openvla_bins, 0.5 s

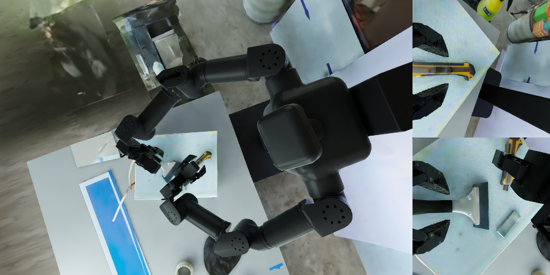R -237 116 1103, 27 29 92, -61 79 -8, 54. L -32 120 1117, 45 -35 82, 68 73 -6, 56. Camera 1345, 0 -9 -100

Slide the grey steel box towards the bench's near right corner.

128 128 128 128 128 128 159 128 128 128 127 128 128 157
